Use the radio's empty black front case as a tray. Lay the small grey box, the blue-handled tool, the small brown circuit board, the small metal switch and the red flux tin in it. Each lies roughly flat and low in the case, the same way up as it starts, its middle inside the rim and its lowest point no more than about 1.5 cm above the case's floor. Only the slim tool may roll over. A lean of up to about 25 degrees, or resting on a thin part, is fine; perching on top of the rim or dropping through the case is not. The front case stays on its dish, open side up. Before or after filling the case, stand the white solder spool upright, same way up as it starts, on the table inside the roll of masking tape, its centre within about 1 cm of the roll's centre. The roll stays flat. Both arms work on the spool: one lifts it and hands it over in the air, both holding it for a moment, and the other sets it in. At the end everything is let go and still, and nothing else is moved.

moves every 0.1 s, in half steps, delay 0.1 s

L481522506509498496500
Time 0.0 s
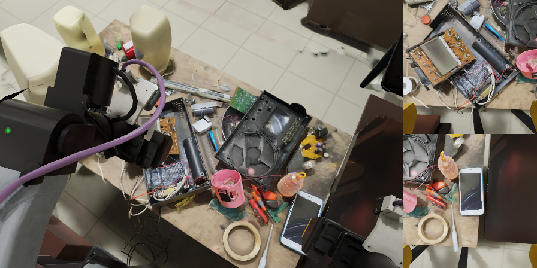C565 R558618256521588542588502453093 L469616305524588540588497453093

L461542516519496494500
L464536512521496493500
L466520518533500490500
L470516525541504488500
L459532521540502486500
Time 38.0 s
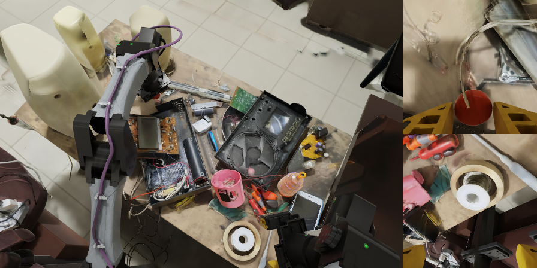C565 R536653257469593519516525404071 L460678369498598522583489555029

R506484493501492497500 L541388479523524498490
R508488499 L565398479523532498490
R509490500 L577424476517532499490
R510488502 L591444472514534498490
R510492502 L592454471514530498490
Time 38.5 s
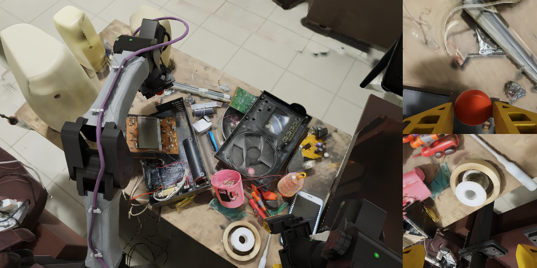C565 R536651256468593518519525405071 L469666364503596528589485542029

R507496501 L589452468514528498490
R506502499 L591446472518528496490
R504502498 L593444473520526495490
L591448472520524495490
L593454473518524496490
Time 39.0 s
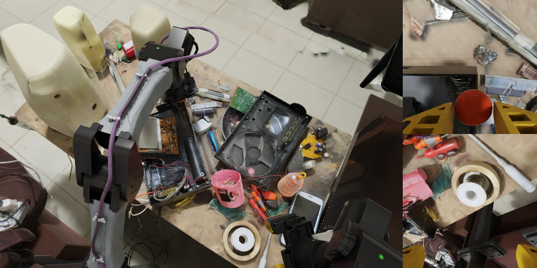C565 R537650256469593519520526405071 L486665356508596527595485528029

L593458473518522496490
L591460474517520494490
L588460471517520494490
L587458474517518494490
L587458474517518494490
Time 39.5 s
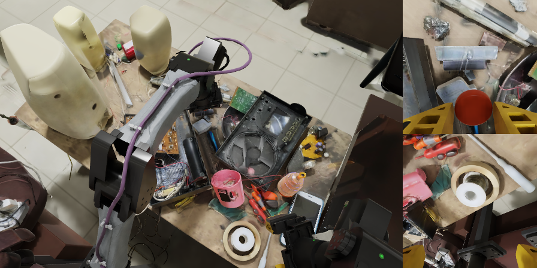C565 R537651256469593518520525405071 L503665350512595528598484513029

L589462473517516494490
L591464474517516494490
L591468478516516493490
L592472480516516493490
L593476486516516493490
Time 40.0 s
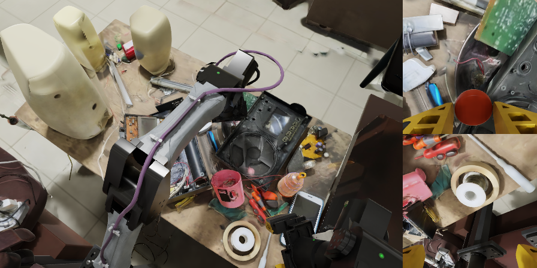C565 R537651256469593518520525405071 L520664341517595527598482500029

L595486487515516495490
L597502487514518496490
L594514484513520499490
L591518483513520499490
L590516485514522498490
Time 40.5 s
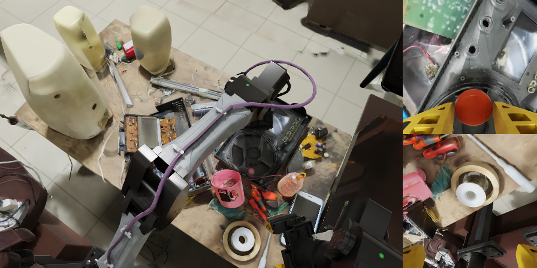C565 R537651256469593518520525405071 L537665335523594527597480487029

L585512490514524498490
L576512494514526498490
L555506501514520498490
L539512504511516500490
L533516505509512500490
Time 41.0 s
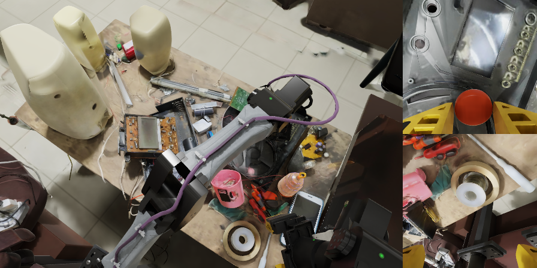C565 R537651256469593518520525405071 L547669332526593526595481475029

L534518507509512500490
L532516503508510499490
L528512503508510499490
L525508506508508499490
L521512508506506499490
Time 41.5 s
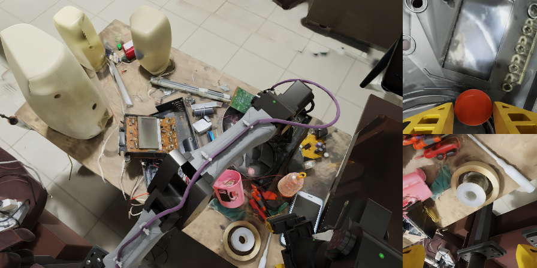C565 R537651256469593518520525405071 L549673331525594525594482473029

L520514506506506499490
L520514504506506499490
L518512505506506499490
L518510505506506499490
L518510505506506499490
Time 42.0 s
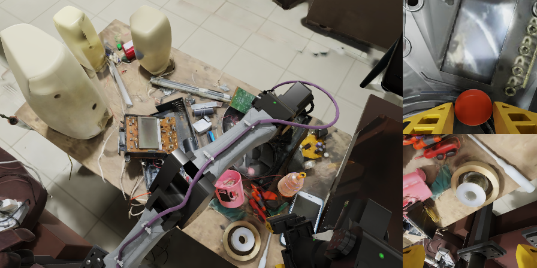C565 R537651256469593518520525405071 L549675332524594524595483472029

L518506505506504499490
L518500505508504499490
L518498505508504499490
L518496505507504497490
L513498505505504498490
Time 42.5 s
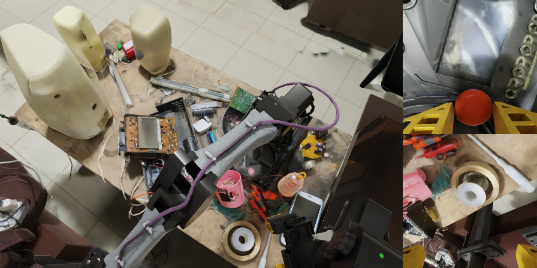C565 R537651256469593518520525405071 L551676331525594524594483471029

L505498506
L501498506
L498498505
hold
hold
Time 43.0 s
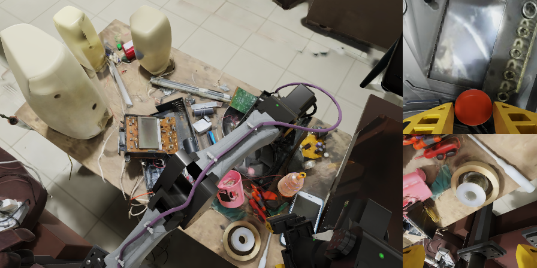C565 R537651256469593518520525405071 L552676332526593526593482469029

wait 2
L498500501501498502514
L497502499501498502508
L497502499500500500507
hold
L498502496
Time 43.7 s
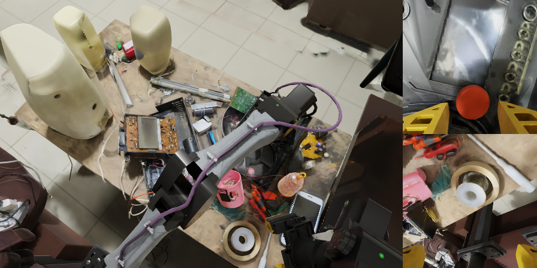C565 R537651256469593518520525405071 L552676333526593527594483469037

L498502495
L498504495
L496504495
L498502495
L498496496
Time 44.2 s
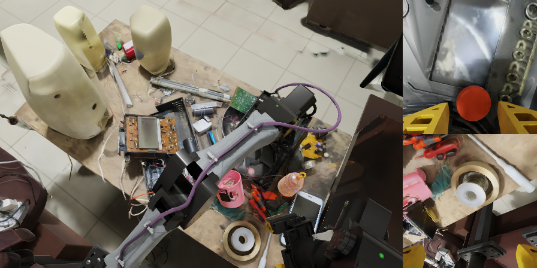C565 R537651256469593518520525405071 L551677332525593526594483469037

L502492499
L502490499
L502466499503500497500
L503442501506500493500
L473434503505512498500
L446424507504522505500
L447428504504522505500
L428438511500526511500
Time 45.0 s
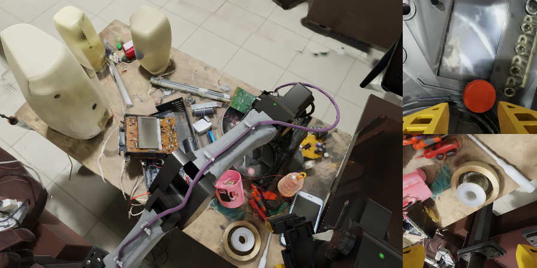C565 R537651256469593518520525405071 L548672334526593527592485463037

L414460504497530517500
L416476494492532521500
L410480495493532523506
L408476496492534521506
L412474494492534521500
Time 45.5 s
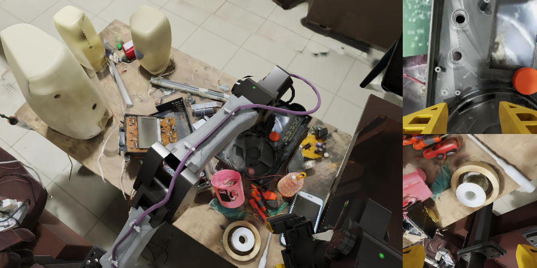C565 R537651256469593518520525405071 L534671338519595523586495449042

L407476498492534521500
L403482500491536524500
L412484494490534522500
L408490496489534525505
L404494495486536528505
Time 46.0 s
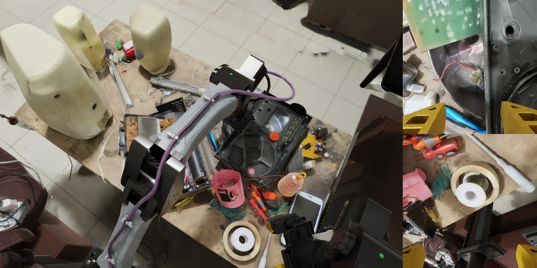C565 R537651256469593518520525405071 L518671342511598518575503434045

L418494493487532525500
L419500495486532528500
L424506497487532530500
L433510497486530528500
L439522497486528528500
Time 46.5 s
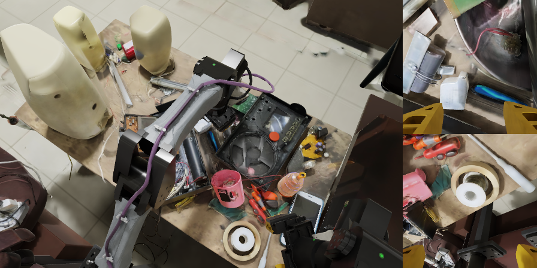C565 R537651256469593518520525405071 L506671344502599514561510422047

L445532494484526527500
L450536492486524526500
L455532492487522524500
L461530491488518521500
L466534489485514520500
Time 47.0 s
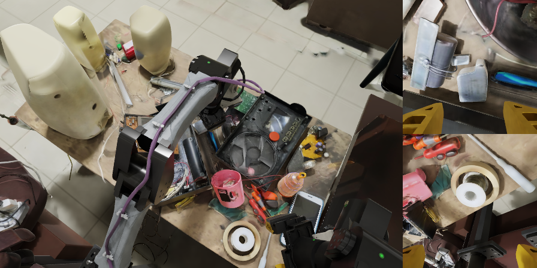C565 R537651256469593518520525405071 L501673346494599513548514414047

L469540485483510521500
L471542485482510519500
L471536485484510518500
L474522486487506515500
L476516487488504512500
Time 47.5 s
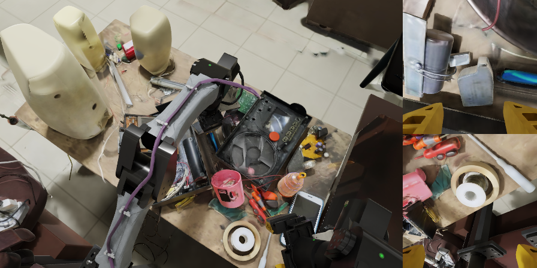C565 R537651256469593518520525405071 L499678346489599511542514410047

L478516486488500512500
L480516485488500512500
L480516485487500510500
L480514485489500509500
L483510486491500509500
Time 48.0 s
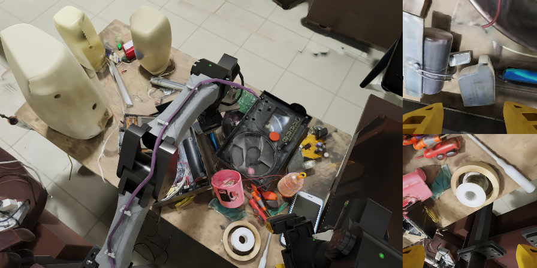C565 R537651256469593518520525405071 L498679346487599509541514410047

L484504490492498506500
L490502492495498504500
L494502496
L498500496
hold
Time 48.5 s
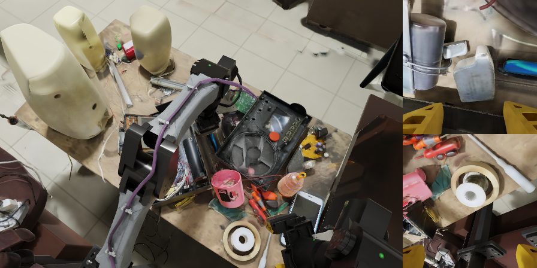C565 R537651256469593518520525405071 L496680345484599506541512409047

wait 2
L495502498502502504500
L488504497502504510500
L488508497501504508500
L494506501502504505500
L499508503
L502510505501504502500
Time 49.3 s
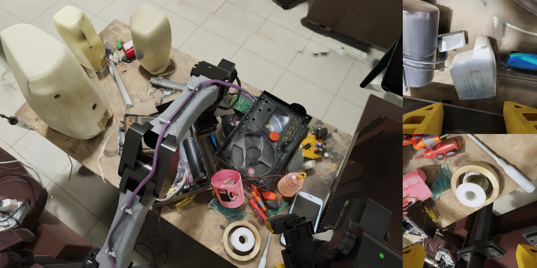C565 R537651256469593518520525405071 L494681344480598505540513409047

L504516505
L504518505
L504524505499502503500
L504530505
L504532505497502503500
L504530505
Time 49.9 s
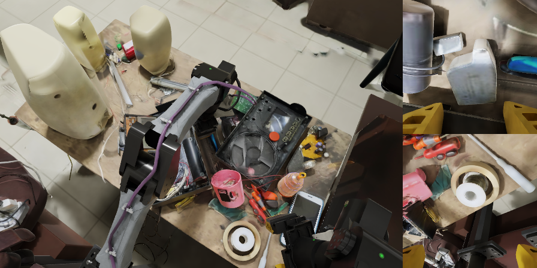C565 R537651256469593518520525405071 L494684344479598504538512408047

L504524505
L505520506498500501500
L503516507
L502514505
L502506504
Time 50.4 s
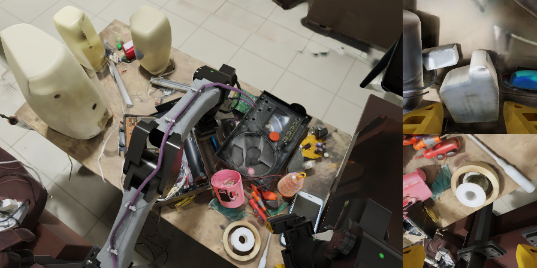C565 R537651256469593518520525405071 L494688344478598502538511408047

L502500504
L502500504
L502500504
L502500504
L502500504
L502500504
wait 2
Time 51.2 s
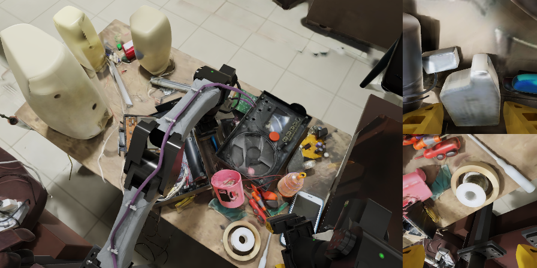C565 R537651256469593518520525405071 L495688344478598503538511408047

hold
hold
L500500500500500500494
L500500500500500500494
hold
hold
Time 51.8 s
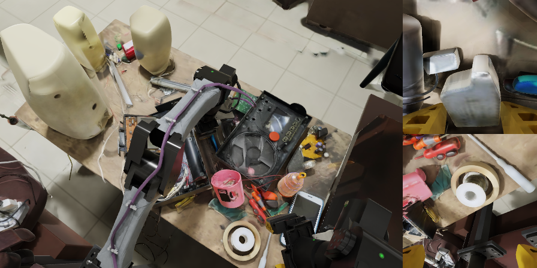C565 R537651256469593518520525405071 L495688344478598503538511408042

hold
hold
L500500500500500500489
L500500500500500500489
L500500500500500500491
L500500500500500500491
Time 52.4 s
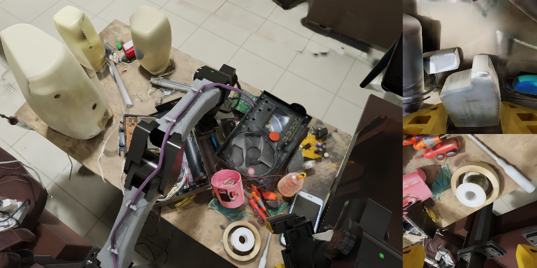C565 R537651256469593518520525405071 L495688344478598503538511408040

L500500500500500500491
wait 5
L504498498
L507496497502500499490
L507488497
L508482494504500498490
L507468497507500497490
L507454497509502496490
L505432498513502494490
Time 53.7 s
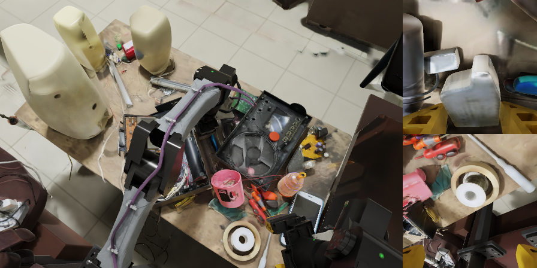C565 R537651256469593518520525405071 L495687344478598503539511408040

L505412498517502490490
L505394498519502489490
L506384499523502487490
L531376486525502487490
L552366474526502484490
L571378457524502485490
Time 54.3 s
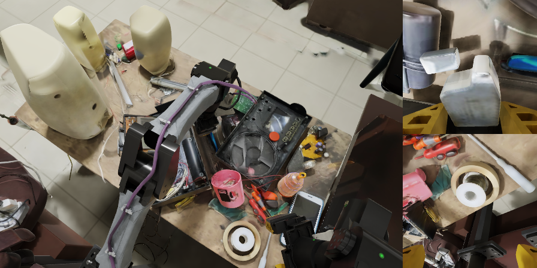C565 R537651256469593518520525405071 L496676344482598510540516410040

L583414440517504488490
L579442438511502491490
L570460437507500492490
L566464437505498491490
L562464439505498491490
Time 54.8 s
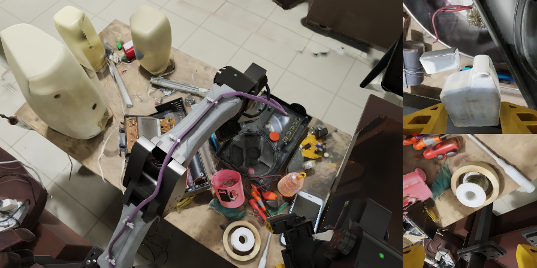C565 R537651256469593518520525405071 L512670334486598514537519409040

L561472437505498491490
L559478440503498492490
L552482446501498493490
L534482463501498493490
L523492472500498496490
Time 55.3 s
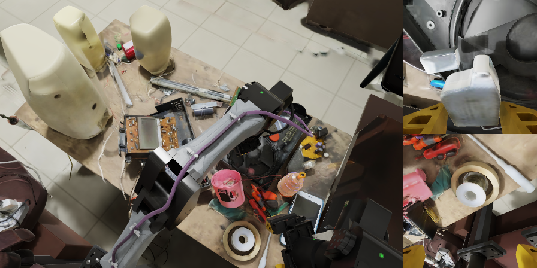C565 R537651256469593518520525405071 L522670324486598515537519409040

L519502478498498496490
L519508478497498499490
L517510479
L516516482496502500490
L513518485496502500490
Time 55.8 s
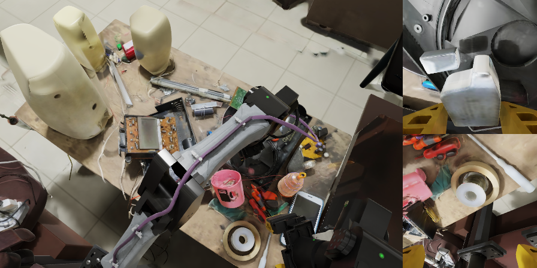C565 R537651256469593518520525405071 L524671323486598514539519410040

L510520489494502501490
L510516489
L510516489
L511512491497502499490
L511508491
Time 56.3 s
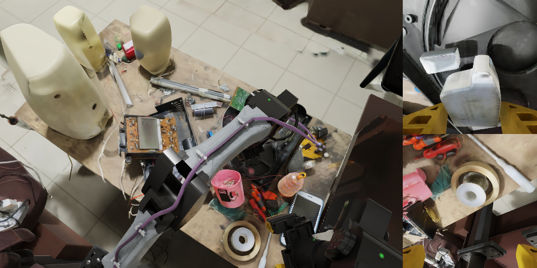C565 R537651256469593518520525405071 L523674322484598512538518409040

L511508491
L513506490
L513504490
L513504490
L511504491
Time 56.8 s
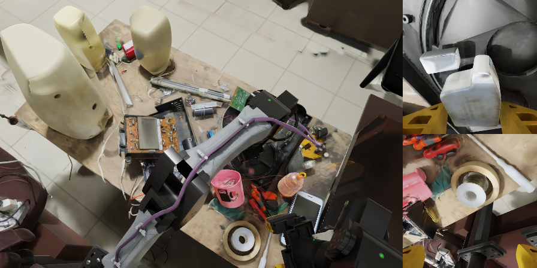C565 R537651256469593518520525405071 L524675322483598512538518409040

L508504494
L505504498
L502504499
hold
hold
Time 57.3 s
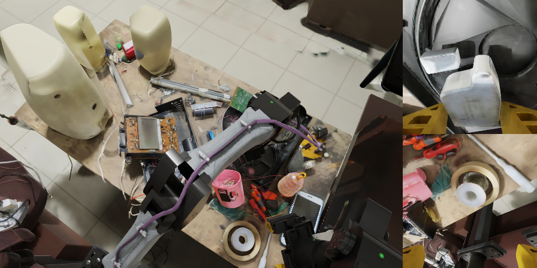C565 R537651256469593518520525405071 L524676321483598511538517409040

hold
L503498503
L501496502
hold
hold
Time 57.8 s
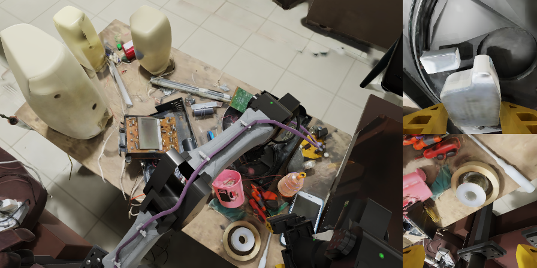C565 R537651256469593518520525405071 L525676321484598511538517409040

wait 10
L500496500500500500514
L500496500500500500508
hold
hold
hold
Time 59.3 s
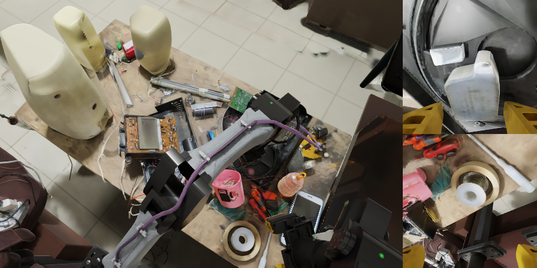C565 R537651256469593518520525405071 L525676321484598511538517409047

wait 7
L501472502505500496500
L501446502508500490500
L504440498509486485500
L507436497509470481500
L504448498505458478500
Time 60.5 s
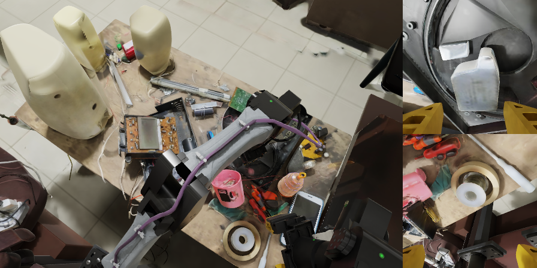C565 R537651256469593518520525405071 L525671321488598514543518411047

L499462503503452479500
L489470509501450478500
L480472518503448477500
L474476525504446474493
L470484527504446474493
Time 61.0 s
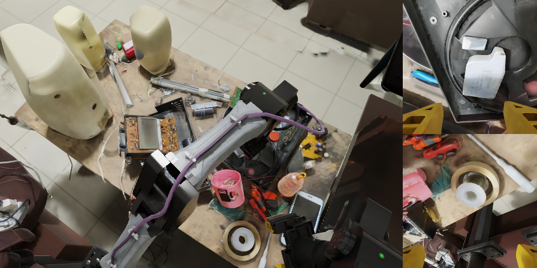C565 R537651256469593518520525405071 L523666322495599512568512428044

L474494534504448474493
L476500539504448474500
L475504542504448474495
L473506543504450474500
L473508543504450474495
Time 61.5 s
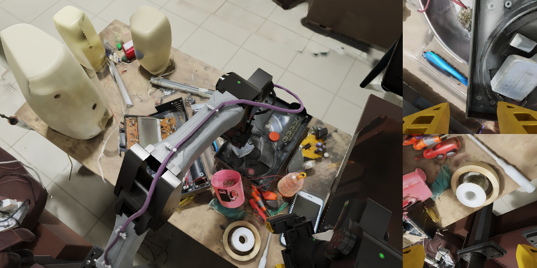C565 R537651256469593518520525405071 L514668327501600509589503454035

L473508543504450476500
L475512542504450476500
L477516541503450477500
L480520538503450477500
L483520536503452477500
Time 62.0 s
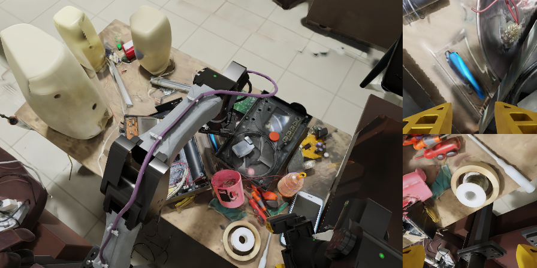C565 R537651256469593518520525405072 L507672333507599507598494484032

L492514526502464481500
L497512523501468484500
L501512522501470487500
L498520519497470488500
L497520517498476490500
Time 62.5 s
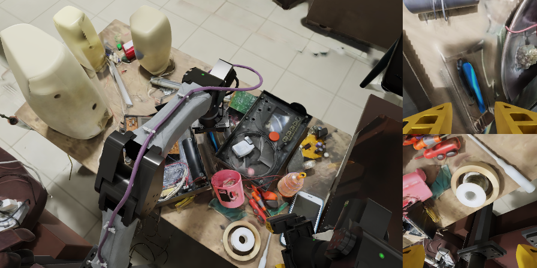C565 R537651256469593518520525405072 L505675336512599507599488505032

L499526513497480493500
L500532511498482495500
L502538510496484495500
L501544508494484496500
L499548507492484497500
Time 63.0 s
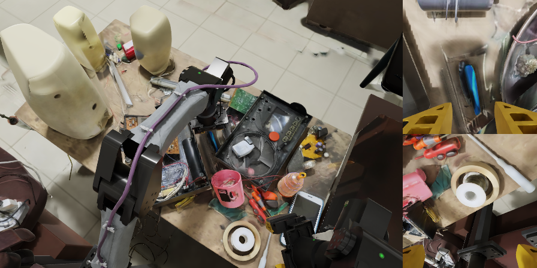C565 R537651256469593518520525405072 L504674336514599507598485516032

L499548507492488497500
L499548507495492498500
L500544509496496500500
L500542509
L499542507
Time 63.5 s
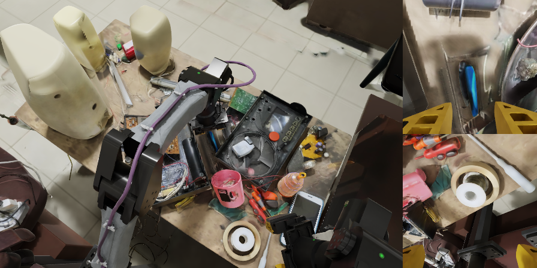C565 R537651256469593518520525405072 L504676336515599506597484520032

L499538507
L499532507
L499522503
L498512501
L499506498
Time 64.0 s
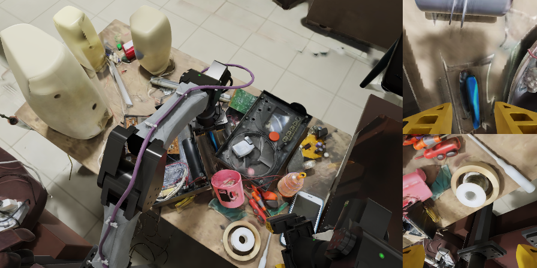C565 R537651256469593518520525405072 L504680338515599505597485521032

hold
L498502496
hold
hold
hold
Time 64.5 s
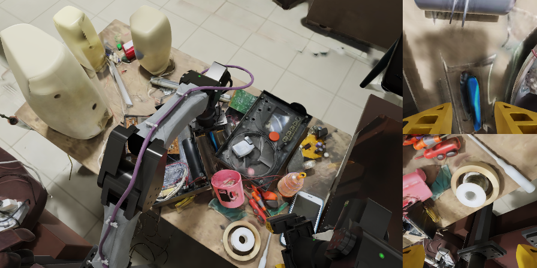C565 R537651256469593518520525405072 L504681337515599504597485521032

hold
L498506501504494498500
L498512501507488497500
L498514501508490499500
L501500508508492499500
L500492509507496501500
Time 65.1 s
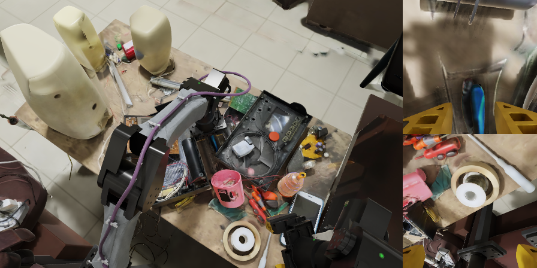C565 R537651256469593518520525405072 L504687336516599504595483525031

L499492507505498502500
L499494507
L498500505502500504500
L498506505
L498506505
L498508505
L496508506500500504500
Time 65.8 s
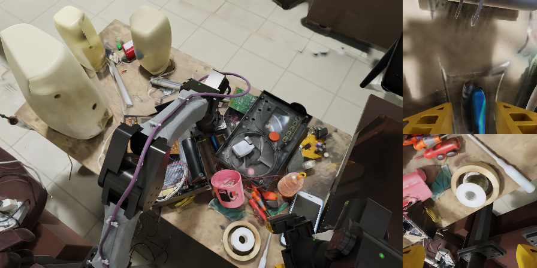C565 R537651256469593518520525405072 L504687337516599504595484526031

L496508506
L496506506
L497498508
L497498508
L497498508
L497498508
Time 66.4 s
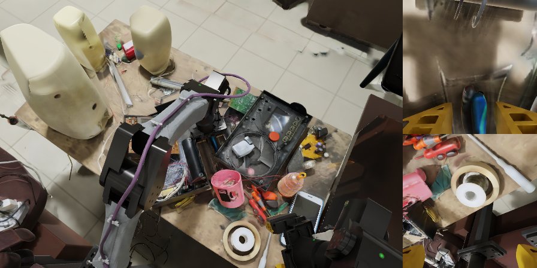C565 R537651256469593518520525405072 L504689337516599504595484526031

L498498505
L499496503
hold
hold
hold
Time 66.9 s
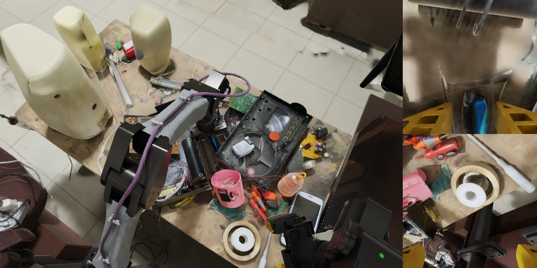C565 R537651256469593518520525405072 L504689338515599504595485527031

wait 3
L500498500500500500492
L500498500500500500492
L500498500500500500495
hold
hold
